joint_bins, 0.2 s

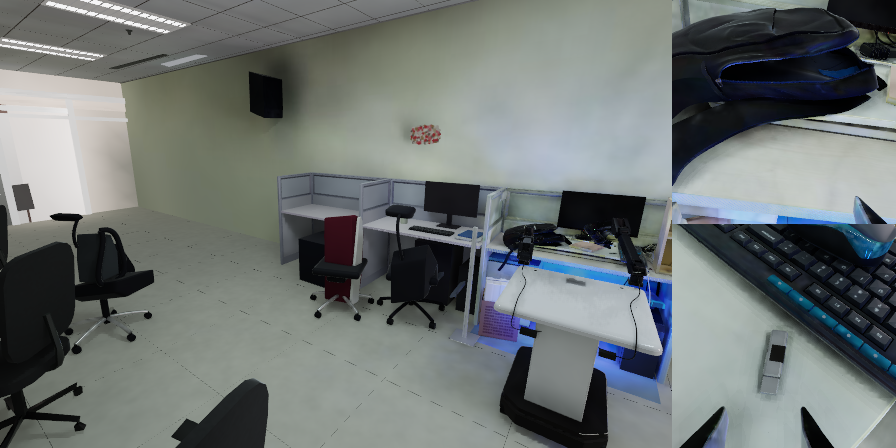R joints 29 138 120 -51 50 66, 534 -178 115, 53 -58 -61, -74 -68 0, 37. L joints 4 3 2 -8 6 -11, 243 299 167, 98 -3 -19, 1 -98 20, 88. Camera -2638 73 901, 79 56 -24, 58 -82 0

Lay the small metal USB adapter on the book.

120 134 130 141 125 117 108 128 128 128 128 128 128 255
